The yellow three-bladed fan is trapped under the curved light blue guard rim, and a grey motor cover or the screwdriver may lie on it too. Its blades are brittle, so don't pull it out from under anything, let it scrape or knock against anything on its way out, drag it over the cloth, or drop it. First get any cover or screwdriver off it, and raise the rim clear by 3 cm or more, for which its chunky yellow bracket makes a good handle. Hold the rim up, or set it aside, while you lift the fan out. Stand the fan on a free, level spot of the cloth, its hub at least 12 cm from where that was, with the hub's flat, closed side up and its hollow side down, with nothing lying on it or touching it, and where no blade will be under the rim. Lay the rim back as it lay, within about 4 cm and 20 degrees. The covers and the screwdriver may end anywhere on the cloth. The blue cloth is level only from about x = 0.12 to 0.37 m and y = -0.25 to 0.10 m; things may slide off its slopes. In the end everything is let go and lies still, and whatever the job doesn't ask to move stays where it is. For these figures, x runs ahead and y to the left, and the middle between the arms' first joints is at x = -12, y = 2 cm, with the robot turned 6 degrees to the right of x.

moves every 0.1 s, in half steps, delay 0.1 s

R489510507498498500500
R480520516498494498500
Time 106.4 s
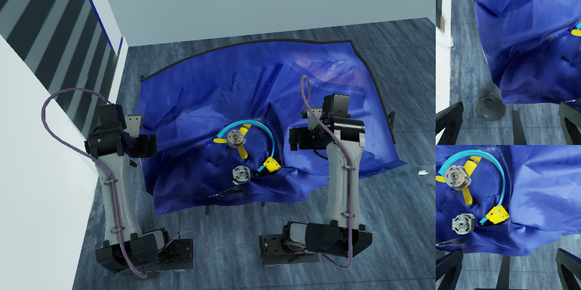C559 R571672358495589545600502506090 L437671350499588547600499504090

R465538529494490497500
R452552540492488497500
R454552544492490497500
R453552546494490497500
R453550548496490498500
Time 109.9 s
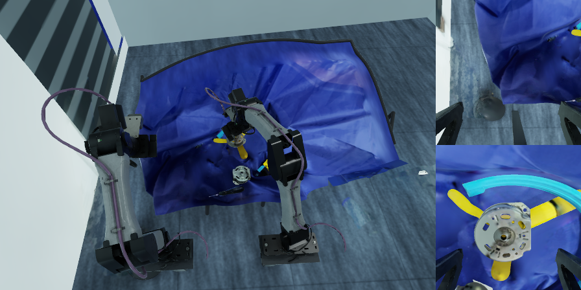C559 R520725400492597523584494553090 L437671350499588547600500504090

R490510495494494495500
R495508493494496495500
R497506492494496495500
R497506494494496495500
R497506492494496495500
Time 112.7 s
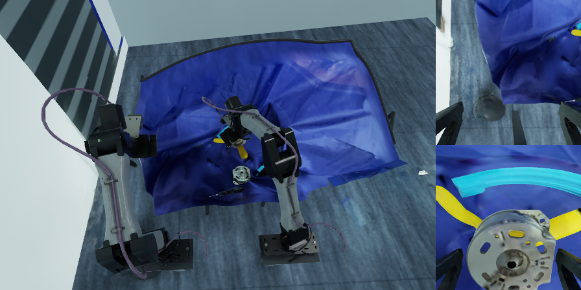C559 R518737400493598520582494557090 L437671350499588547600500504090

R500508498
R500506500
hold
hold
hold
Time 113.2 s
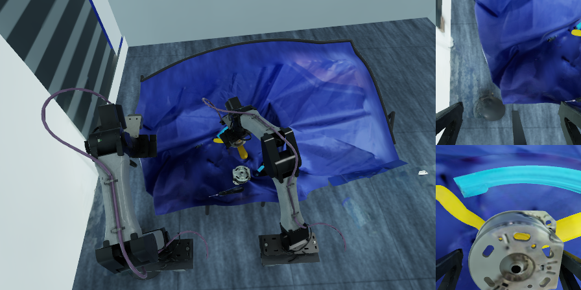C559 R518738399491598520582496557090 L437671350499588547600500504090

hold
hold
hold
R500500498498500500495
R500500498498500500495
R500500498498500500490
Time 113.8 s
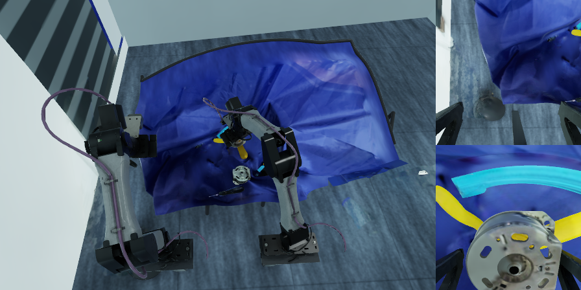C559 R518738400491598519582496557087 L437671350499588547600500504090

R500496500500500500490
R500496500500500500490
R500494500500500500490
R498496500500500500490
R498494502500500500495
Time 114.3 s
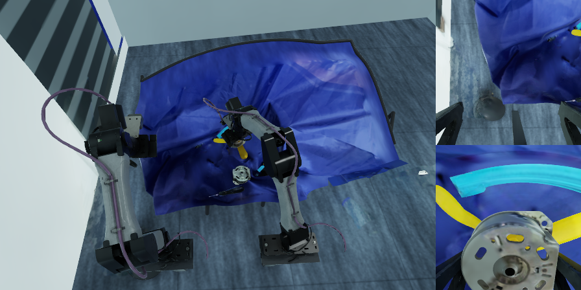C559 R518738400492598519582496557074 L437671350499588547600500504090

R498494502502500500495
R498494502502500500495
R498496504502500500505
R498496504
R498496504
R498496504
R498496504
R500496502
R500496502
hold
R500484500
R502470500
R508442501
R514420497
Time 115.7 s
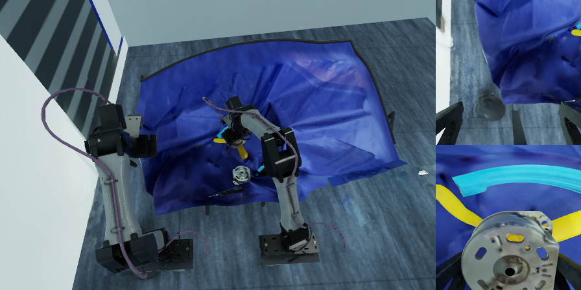C559 R518737400492598519582496557074 L437671350499588547600500504090

R541418490498500500500
R566422484
R562436482
R568456480498498504500
R571480471496496504500
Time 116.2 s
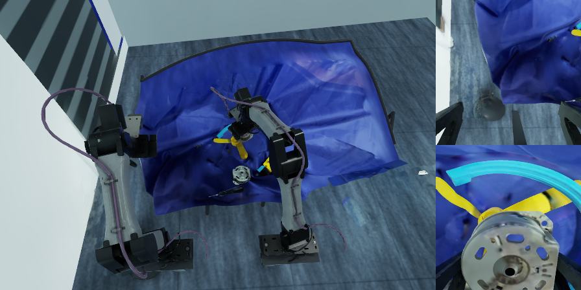C559 R527726400493598519583496555074 L437671350499588547600500504090

R573494467494494503500
R571514471495496506500
R566524478499496506500
R540518486501494506500
R516526496506494505500
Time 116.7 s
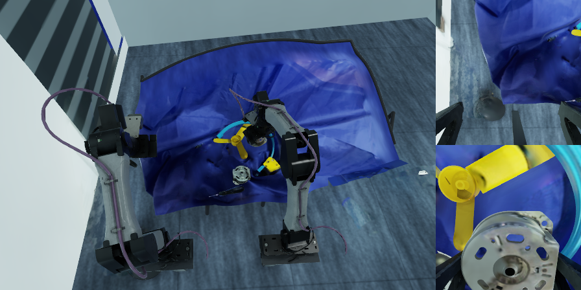C559 R542730394492599511584500554074 L437671350499588547600500504090

R500526504510494505500
R496536502508494505500
R496534502506496505500
R496530504506496505500
R494530501504498504500
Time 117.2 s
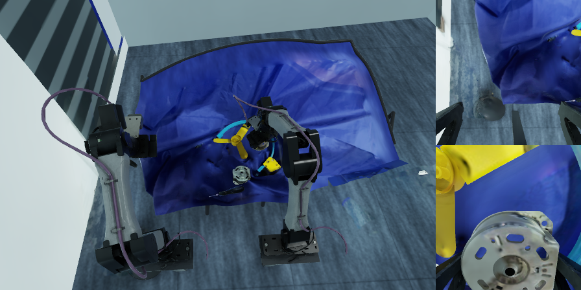C559 R545736394491599513583500556074 L437671350499588547600500504090

R494532497
R494534495
R497536494
R497536492
R497534490
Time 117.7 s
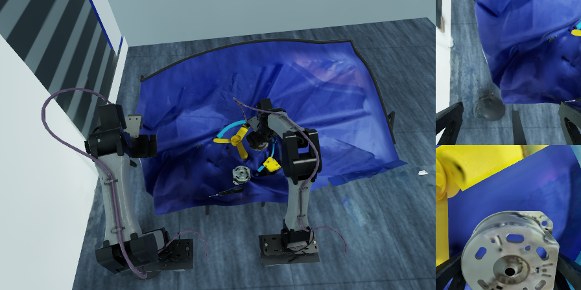C559 R544739396490598516583499556074 L437671350499588547600500504090

R497532490
R497528490
R497524490
R495522489
R495520487
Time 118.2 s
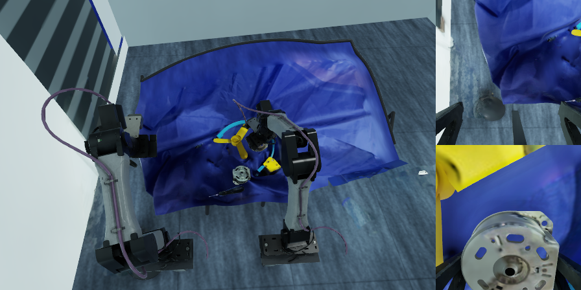C559 R544741396490598516583499556074 L437671350499588547600500504090

R497520488
R499518488
R499510494
R498504498
hold
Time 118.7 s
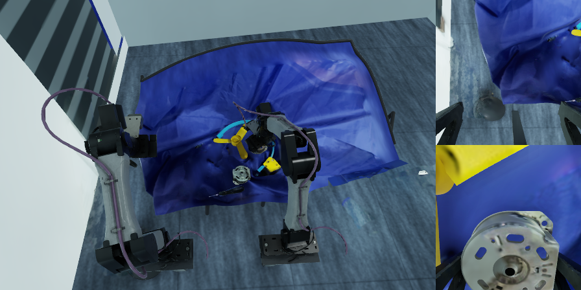C559 R544743394489598514583501556074 L437671350499588547600500504090

hold
hold
hold
R500498498500500500514
R500500498500500500514
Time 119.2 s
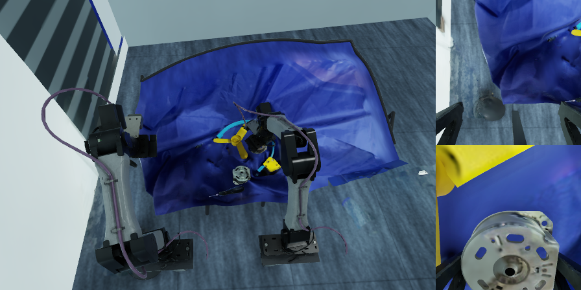C559 R544743394489598514583501556076 L437671350499588547600500504090

R500500498500500500509
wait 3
R500480500
R500464500
R498434502 L510504501500502500500
R497404506 L522510504500504500500
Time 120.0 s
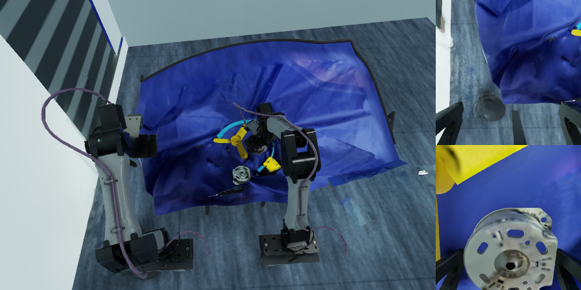C559 R544743393489599512583502556087 L437671350499588547600500504090

R495388510506500501500 L526514504498506500500
R493376505508502501496 L542520506500510500500
R490378497 L554522507500512500500
R487382491502506500500 L568528508500514500500
R487410489 L547516508502508500500
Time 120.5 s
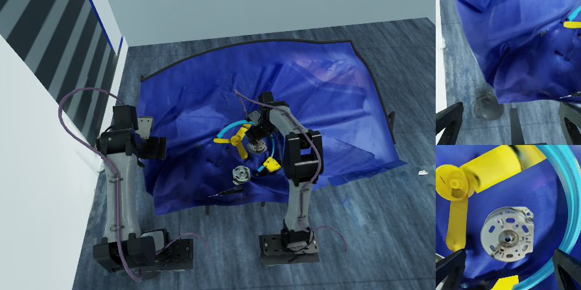C559 R543727396489598516583500557084 L445676351503590544600499496090

R485410485500506498495 L547516510504506500500
R483404484500508498495 L553518511504508500500
R481388488502510498500 L571528513502514502500
R487406491504508498500 L553520509504510500500
R490414483500510498495 L551520513504508500500
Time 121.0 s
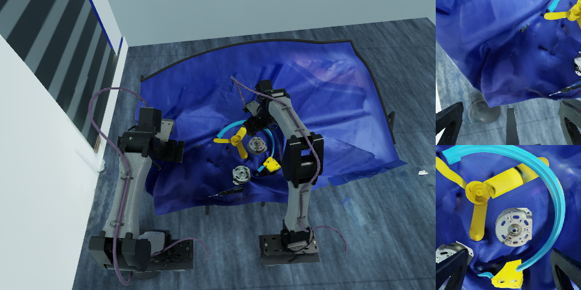C559 R539712397488598518583500556080 L459682352508590542599498484090

R492420479498510496495 L555526515502508500500
R488406483500510496500 L571532517500512502500
R491428485500508496500 L555528515500510500500
R496456484496508496500 L553530517500508500500
R502482480490508495500 L559530518500510502500
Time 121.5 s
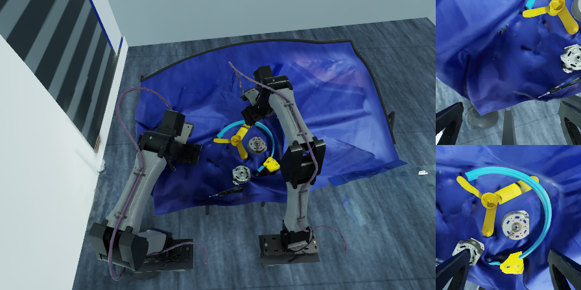C559 R536696397488597522584498554075 L471687354512591541597498474090

R499480486492508495500 L573536519500514502500
R497482492494508495500 L557532513500510502500
R499486494496506496500 L553532515500508500500
R501494494496506496500 L559530516500510500500
R503500494496506496500 L575536517500514502500
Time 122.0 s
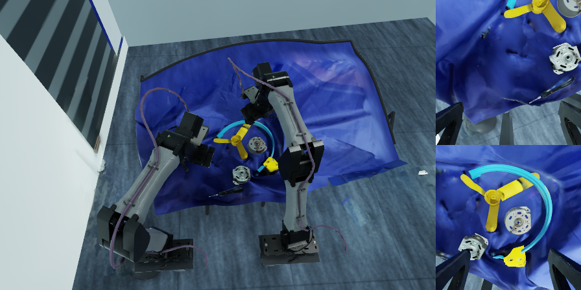C559 R535692395489597519585499552075 L484694356516591538594498465090

R502500496498504496500 L557530513500512502500
L557528515502510502495
L561526518502512500495
L577532519500514502500
L563524516500512500500
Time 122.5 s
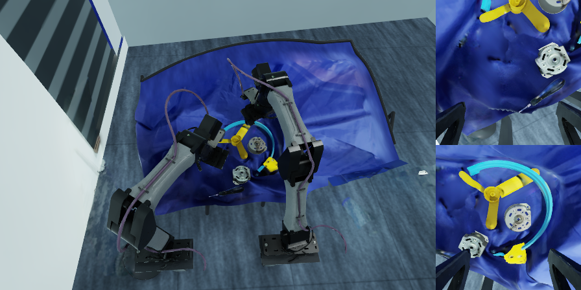C559 R536693394491598519586499551075 L496701357518592534590499456085

L562516520504512498500
L568512522506512497500
L584518524504516498500
L566516520504514498500
L564518520502514498500
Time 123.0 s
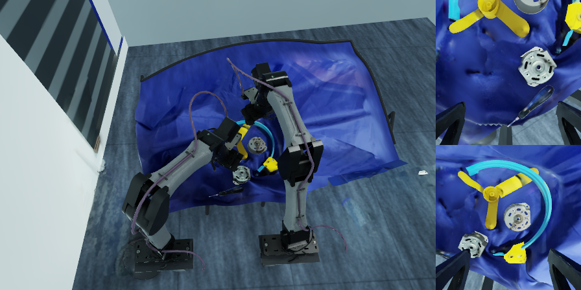C559 R536692394491598519586498551075 L511709359520593530584499446085

L567518518502514498500
L584522522502518498500
L569518515502518500500
L567520512502518500500
L571520515502518500500
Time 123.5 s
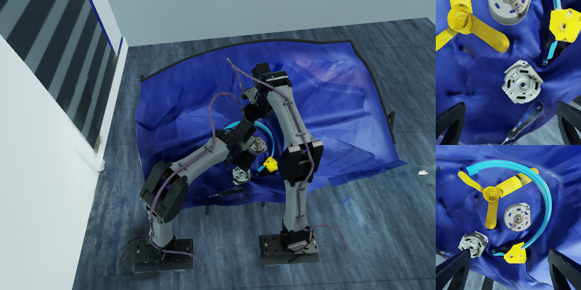C559 R536692394491598519586498551075 L521714361522594528580500440085

L587528516500522500500
L569524511500518500500
L566526508498518500500
L568526508498520500500
L583530512500522500500
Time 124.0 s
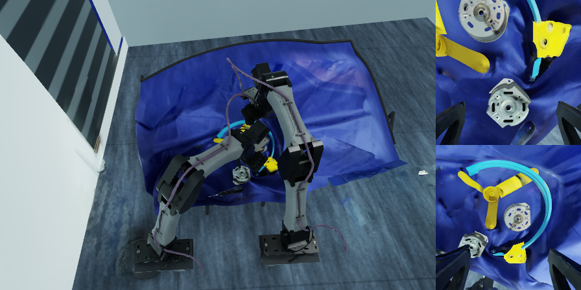C559 R536692394491598519586498551075 L535719365524594526573500431085

L564528502498520502500
L557532495496518504495
L548528499496516502495
L548526503496516502500
L541528496496514504500
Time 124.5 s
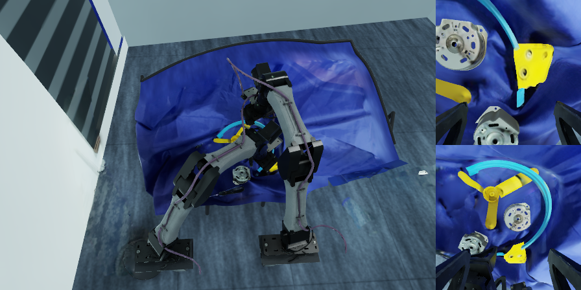C559 R536692394491598519586498551075 L546725367526594524566501425081

L535526493496514504500
L525520490496512504500
L521518492496510504500
L517518492496508504500
L519518492496508504500
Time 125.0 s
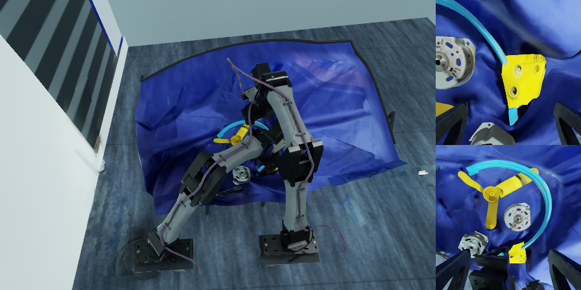C559 R536692394491598519586498551075 L552728368527594522562501422081

L519520492494510503500
L519520492494510503500
L515518491496508504500
L509516489496506504500
L507512487496506504500
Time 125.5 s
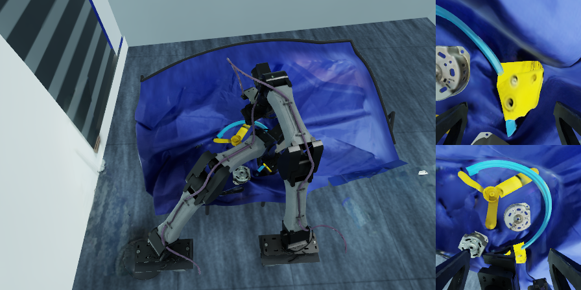C559 R536692394491598519586498551075 L555730368527594521560501420081

L505510488496506502500
L505510490496504502500
L503512490496504502500
L503512490496504502500
L503510492496504502500
L503508492
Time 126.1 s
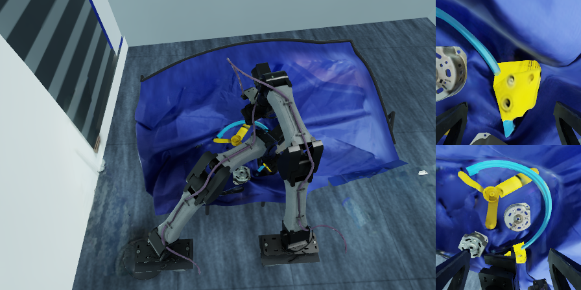C559 R536692394491598519586498551075 L555730368527594520559500419081

L502504496
hold
L502496500
hold
hold
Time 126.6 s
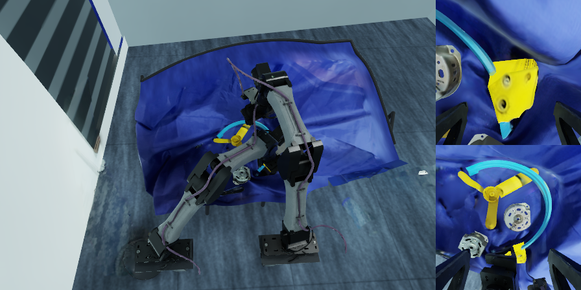C559 R536692394491598519586498551075 L555731367527595519558500419081

hold
L500506498
L502514496
L505532494500502500500
L505544494
L503550494
L500550496
L500542498
L500536500
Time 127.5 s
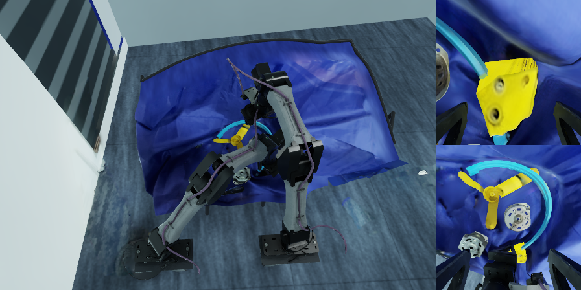C559 R536692394491598519586498551075 L556737366527595518557499418081

L502532502
L500532500502502500500
L500534500
L496534498
L498530500
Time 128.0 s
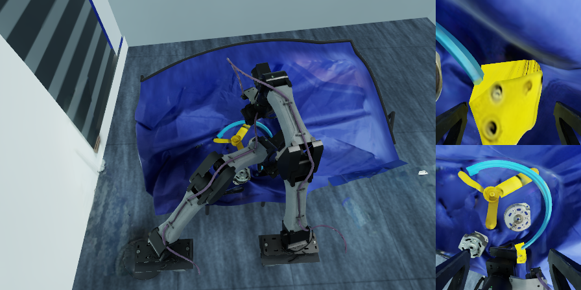C559 R536692394491598519586498551075 L557741366527594519557500418081

L496526498500500502495
L496520500500500502495
L496516498500500502490
L496514500500500500490
L496514500500500500490
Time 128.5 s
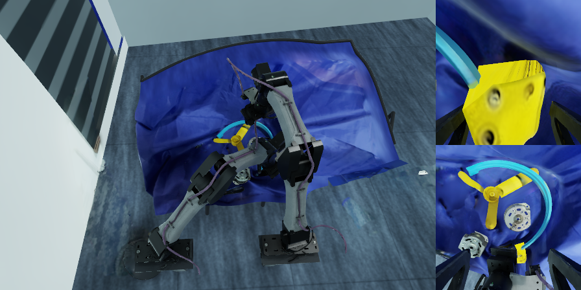C559 R536692394491598519586498551075 L557742366527595518557500418071

L496514498500500500490
L496512498500500502490
L498506500500500500490
L500502502500500500490
L500502500500500500490
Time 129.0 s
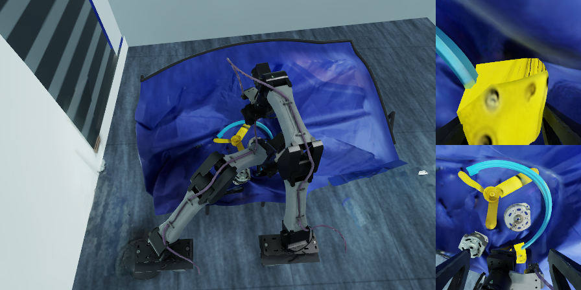C559 R536692394491598519586498551075 L556744366527595518557500418052

L498502500500498500490
L498502500500498500490
L498502500500498500495
L498502500500498502495
L498502500500500502495
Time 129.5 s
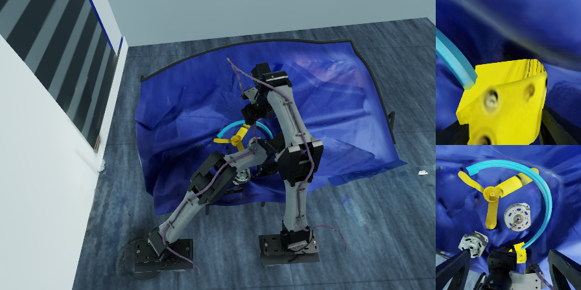C559 R536692394491598519586498551075 L557744366527594518556500417047

L498502500500500502505
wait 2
L498490500
L498480500
L496450498
L494420497500498500500
L498418500
L482402498504492496500
L465390493505486492500
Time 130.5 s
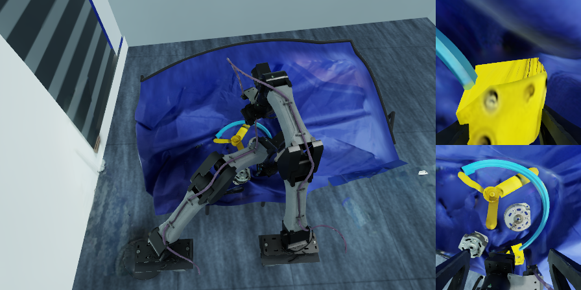C559 R536692394491598519586498551075 L555742364524596515557499418047

L464390495507486493500
R496508502 L451402491509480491500
R492516503 L438424492511476491500
R490526503 L417446484509470493500
R489520505 L445448503509476491500
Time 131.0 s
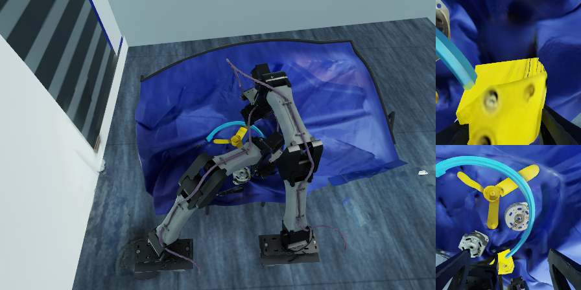C559 R535694394491598517586499551075 L545734357521597515563499422047

R483530512500502500500 L453442512513474487500
R476542518 L451440511515474485500
R470564519498504500500 L428444497515470489500
R476560516 L445442505515476489500
R474562522 L449444509515474489500
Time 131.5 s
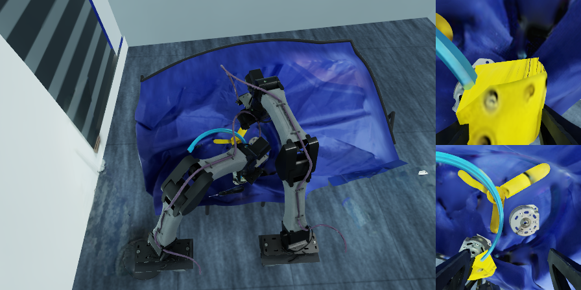C559 R531703394492599514585500552075 L529733352516597518574500433047

R472566523502506500500 L445450509515472487500
R468576525500506500500 L426456497513468491500
R474562524 L442456503513474491500
R476560522500506498500 L453454508515476491500
R480552520502506498500 L463456511515480489500
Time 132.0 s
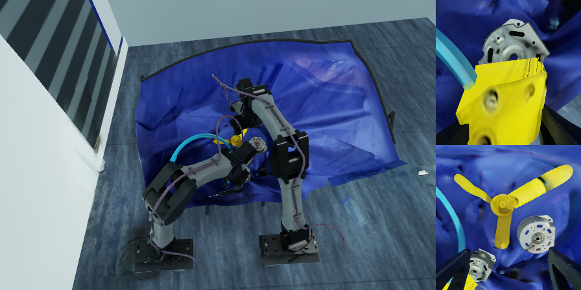C559 R526715396492599512586501551075 L518731349514597521582500443047

R480548518502506498500 L457460506513480491500
R482548516 L461460508513482493500
R489542515 L469462511513484493500
R493534511 L479464514513486493500
R495528510 L481466512511488493500
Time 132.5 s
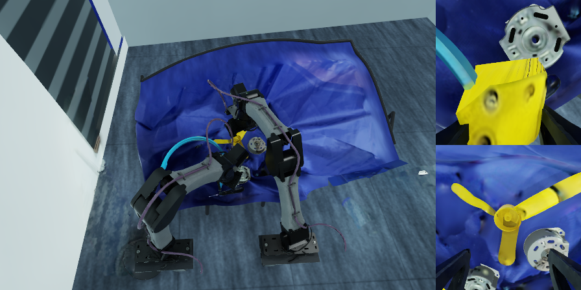C559 R521723398491599511586502550075 L510730346513596524587500451047

R495526510 L485466515511490493500
R495526510500504496500 L485464515511490493500
R495528508 L487464513513490493500
R497528508 L487466513513492493500
R497518510 L487466513511492495500
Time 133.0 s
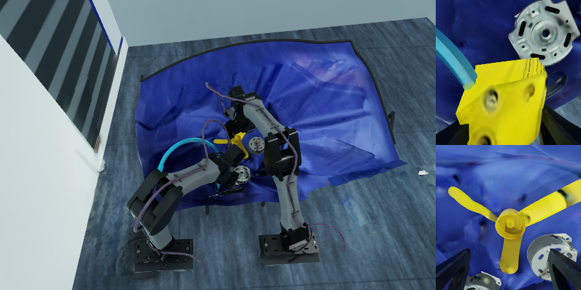C559 R520726399492599511587502550075 L508730346513596524588500453047

R499512510 L491466515511494495500
R501508508 L494466518511494495500
R501508506 L495466516511494495500
R503508506 L495466516511494495500
R504508504 L495466516511494495500
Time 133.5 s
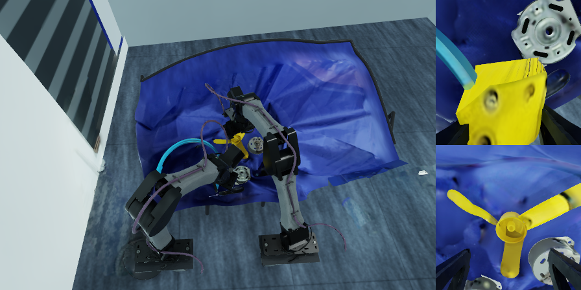C559 R520727399492599511587502550075 L507730346513596525589500454047

R504508504 L497472514511496495500
R502506502 L497482508506498497500
R502504500 L500494504
hold
hold
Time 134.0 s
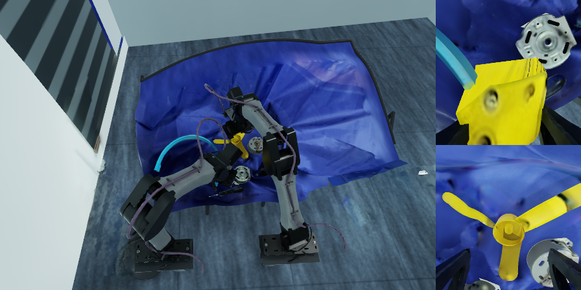C559 R520728400493599512587500549075 L506726347514595529590500456047

hold
R500508498498498500500
R500514498498496500500
R500530500498494500500
R498538500498492500500
R498536502500492500500
R498528504502492502500
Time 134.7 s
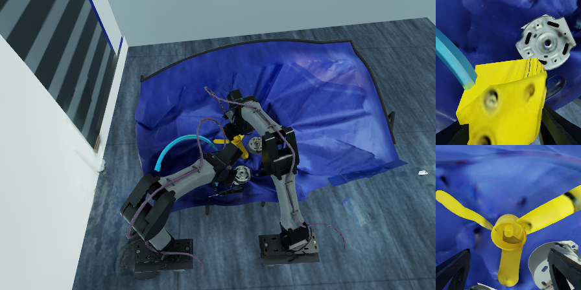C559 R520734399494599510587500549075 L506726348515594530590500456047

R497520506502492502500
R497516508504492502500
R497516508502492502500
R498516504502494502500
R498516504502494502500
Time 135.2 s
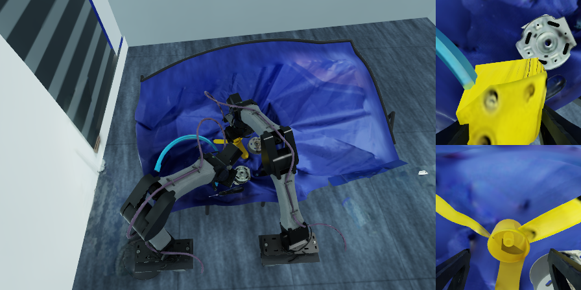C559 R520737400494599511586500551075 L506726348514594530590500456047

R500516502
R500510504
R498506504
R498502504
hold
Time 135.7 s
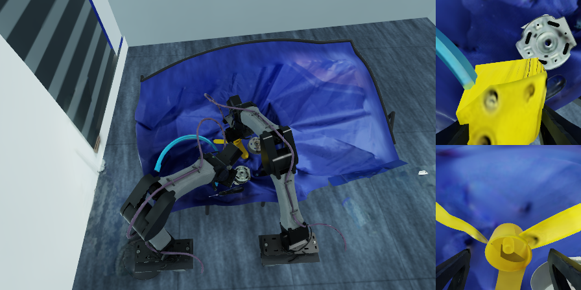C559 R520740400493599512586500551075 L506726348514594530590500456047

hold
hold
R500502498498496500495
R500500498498498500495
R500500500498498500492
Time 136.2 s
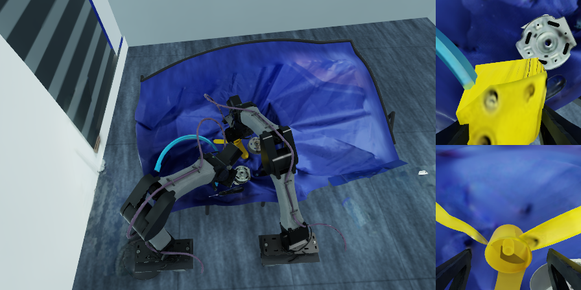C559 R520740400493599511585500552072 L506726348514594530590500456047

R500496502500500502492
R500494504502500502492
R500492504502500502492
R500492504502500500492
R500492504502500500492
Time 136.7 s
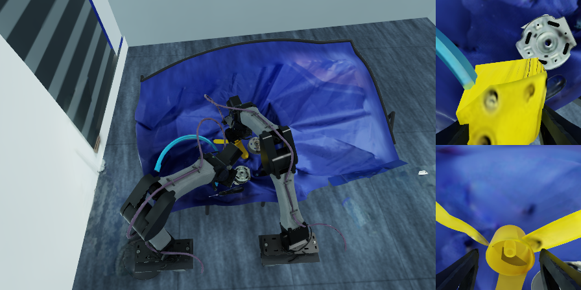C559 R520741400493599511585500553057 L506726348514594530590500456047

R500492504502502500492
R500492504502502500492
R500492504502500500492
R500494504502502500492
R500496502502502500492
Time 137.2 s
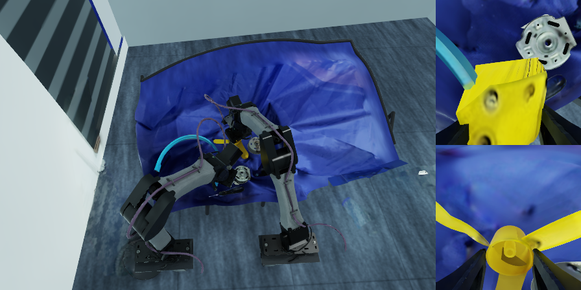C559 R519740400493599511585500553041 L506726348514594530590500456047

R500496500500500500492
R502496500500500500495
R502496500500500500495
R500498500500500500506
hold
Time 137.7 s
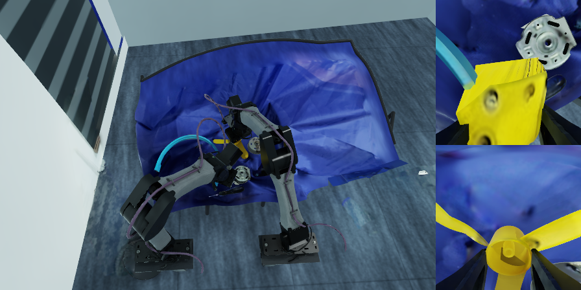C559 R519740400493599511585500553041 L506726348515594530590500456047

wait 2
R500488500
R500480500
R500452500
R502428498
R502436496
R505428492500502502500 L508500503
